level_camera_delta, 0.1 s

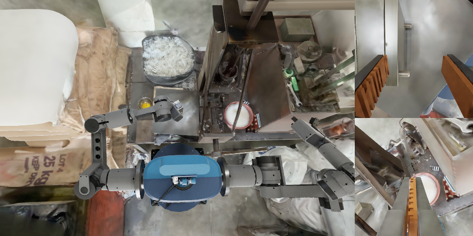R 503 717 216, -6 62 78, 85 44 -29, 0. L 3 992 341, 24 96 13, 56 -2 -83, 41. Camera 1223, 1 96 30, 100 -1 0

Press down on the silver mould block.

R500500500500500500500 L491504479499503506499
